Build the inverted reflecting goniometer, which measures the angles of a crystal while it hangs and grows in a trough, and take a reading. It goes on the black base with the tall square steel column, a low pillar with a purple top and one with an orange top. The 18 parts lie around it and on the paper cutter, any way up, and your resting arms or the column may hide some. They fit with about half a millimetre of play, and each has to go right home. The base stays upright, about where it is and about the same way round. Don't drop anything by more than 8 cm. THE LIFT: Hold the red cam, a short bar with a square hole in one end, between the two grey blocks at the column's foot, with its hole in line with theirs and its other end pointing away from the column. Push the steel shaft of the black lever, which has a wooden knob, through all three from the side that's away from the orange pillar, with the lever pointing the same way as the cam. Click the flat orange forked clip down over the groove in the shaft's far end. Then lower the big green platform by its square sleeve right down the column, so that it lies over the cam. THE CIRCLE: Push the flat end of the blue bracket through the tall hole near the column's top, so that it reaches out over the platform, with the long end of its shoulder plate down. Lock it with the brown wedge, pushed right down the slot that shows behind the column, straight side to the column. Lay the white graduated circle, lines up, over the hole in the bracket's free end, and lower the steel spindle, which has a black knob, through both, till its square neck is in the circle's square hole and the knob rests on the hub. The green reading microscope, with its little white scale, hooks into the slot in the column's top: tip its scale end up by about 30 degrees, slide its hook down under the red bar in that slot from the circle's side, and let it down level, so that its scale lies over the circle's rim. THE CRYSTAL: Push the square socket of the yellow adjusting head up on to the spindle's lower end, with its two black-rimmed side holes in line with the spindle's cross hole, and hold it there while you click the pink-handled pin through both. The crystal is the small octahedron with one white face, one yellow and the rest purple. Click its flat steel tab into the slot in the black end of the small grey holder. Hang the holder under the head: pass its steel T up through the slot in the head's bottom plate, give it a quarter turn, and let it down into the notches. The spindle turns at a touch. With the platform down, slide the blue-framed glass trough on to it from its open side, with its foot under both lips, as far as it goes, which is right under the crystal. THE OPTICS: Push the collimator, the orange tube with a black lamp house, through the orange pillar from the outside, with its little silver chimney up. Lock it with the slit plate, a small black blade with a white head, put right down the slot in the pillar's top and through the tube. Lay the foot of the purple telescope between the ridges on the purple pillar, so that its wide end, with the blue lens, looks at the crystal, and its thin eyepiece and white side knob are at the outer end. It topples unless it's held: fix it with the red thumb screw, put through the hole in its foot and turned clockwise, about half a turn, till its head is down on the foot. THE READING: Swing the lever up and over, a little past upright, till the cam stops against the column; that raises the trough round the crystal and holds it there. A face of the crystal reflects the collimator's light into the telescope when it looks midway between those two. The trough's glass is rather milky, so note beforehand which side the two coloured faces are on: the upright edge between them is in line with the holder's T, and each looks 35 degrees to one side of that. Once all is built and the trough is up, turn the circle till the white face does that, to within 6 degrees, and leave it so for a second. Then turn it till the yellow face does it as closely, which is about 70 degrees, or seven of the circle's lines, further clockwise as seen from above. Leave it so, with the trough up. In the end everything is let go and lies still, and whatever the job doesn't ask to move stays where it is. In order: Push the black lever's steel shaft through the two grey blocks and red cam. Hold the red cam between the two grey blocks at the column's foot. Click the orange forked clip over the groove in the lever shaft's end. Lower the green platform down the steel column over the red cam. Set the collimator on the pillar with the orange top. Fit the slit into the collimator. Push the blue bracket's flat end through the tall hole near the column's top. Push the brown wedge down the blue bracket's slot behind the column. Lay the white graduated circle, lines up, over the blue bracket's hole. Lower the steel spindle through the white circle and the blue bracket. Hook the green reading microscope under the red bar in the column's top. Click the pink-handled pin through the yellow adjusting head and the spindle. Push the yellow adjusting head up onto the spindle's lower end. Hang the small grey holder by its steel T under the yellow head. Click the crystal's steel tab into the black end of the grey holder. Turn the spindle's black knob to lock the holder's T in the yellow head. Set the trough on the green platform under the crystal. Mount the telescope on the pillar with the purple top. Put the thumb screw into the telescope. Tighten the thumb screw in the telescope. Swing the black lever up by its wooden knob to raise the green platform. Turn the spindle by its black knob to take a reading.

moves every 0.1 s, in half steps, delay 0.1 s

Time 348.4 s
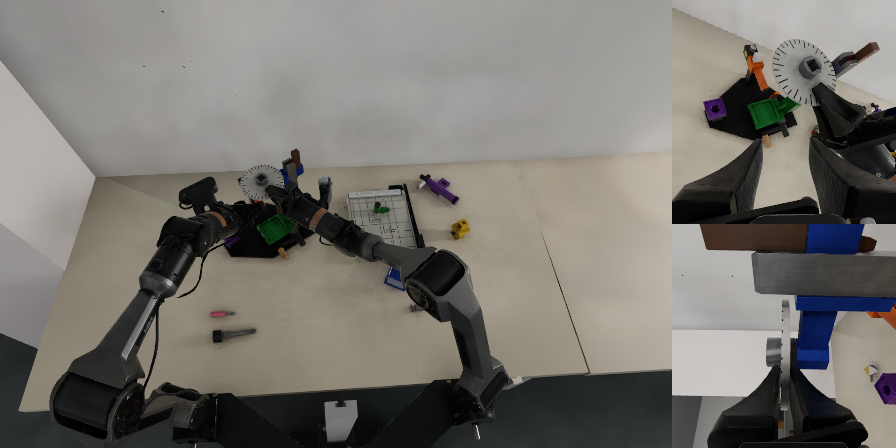C559 R463697390419500558499600499012 L455687368520573565590460518038

R500500500500500500517 L505486508505502499500
L505486508505500499500
L505486508505502499500
L505486508505500499500
L505486508505502499500
L505486508505500499500
L505486508505502499500
L505488508505500499500
L505486508505502499500
L505486508505500499500
L505486508505502499500
L505488508505500499500
L505488508505502499500
L505486508505500499500
L505488508505502499500
L505486508505500499500
L505486508505502499500
L505486508505500499500
R511500493 L485490486509504505500
R524502484 L464494464509504512500
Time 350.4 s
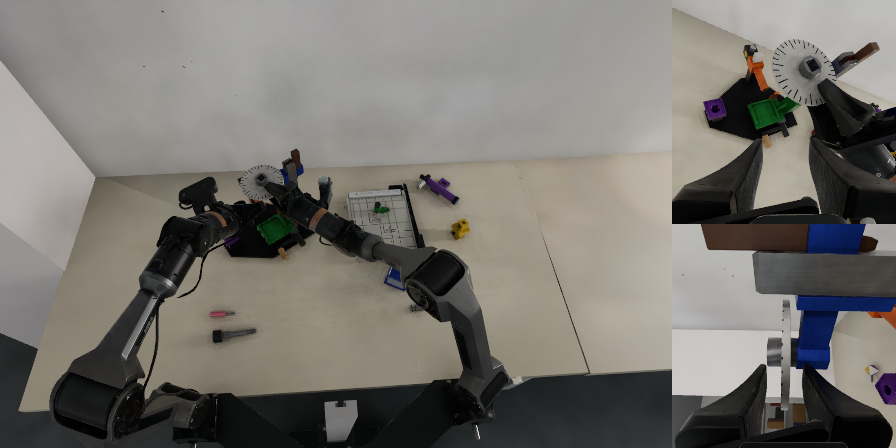C559 R463697390419500558499600499028 L455687367520573565590460517038

R531498479 L449498453510506515500
R534480479 L445504448510506518500
R537476478505500503500 L445510443509508520500
R536476480 L452512445509508520500
R528486473507496500500 L454514444508508521500
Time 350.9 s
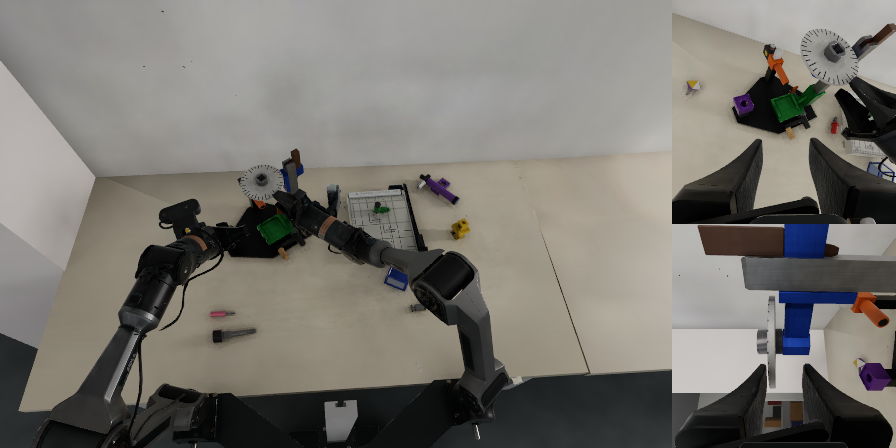C559 R469700385419503558501600497029 L443689354514573568595471512038

R520490463510494495500 L456518441506508520500
R512492458513490494500 L457520444506508520500
R491496457517486487500 L458528442505508522500
R472500457521480485500 L464534440505508522500
R464504459522480483500 L468536441504508521500
